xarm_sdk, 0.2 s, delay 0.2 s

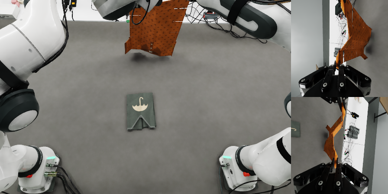R 654 -186 503, 46 16 -87, 87 9 48, 11. L 657 25 506, 75 1 -66, -66 -7 -75, 12. Camera -49 4 1023, 39 -3 -92, -1 -100 3
right.set_servo_cartesian([653.7, -185.9, 503.4, 151.1, -5.6, 98.8])
right.set_gripper_position(109)
left.set_servo_cartesian([657.3, 25.0, 505.7, -131.6, -2.7, -86.7])
left.set_gripper_position(112)

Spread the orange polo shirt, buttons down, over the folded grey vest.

right.set_servo_cartesian([694.1, -146.4, 505.0, 142.1, -4.0, 97.4])
right.set_gripper_position(2)
left.set_servo_cartesian([679.6, 73.7, 502.3, -136.0, -3.3, -89.6])
left.set_gripper_position(3)
